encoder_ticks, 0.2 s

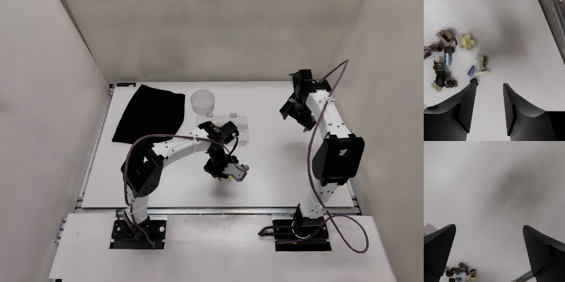R joints 2 106 100 -68 17 44, 388 -316 166, 29 -29 -91, -70 -71 1, 86. L joints -50 110 87 -63 22 73, 207 -2 80, -24 -30 -92, -82 57 3, 37. Camera -183 23 954, 52 1 -85, 0 -100 -1
2076,3253,3189,1273,2246,2550,86,1476,3297,3044,1331,2301,2873,37

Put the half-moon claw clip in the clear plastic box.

2076,3253,3189,1273,2246,2550,86,1465,3306,3024,1374,2297,2858,37
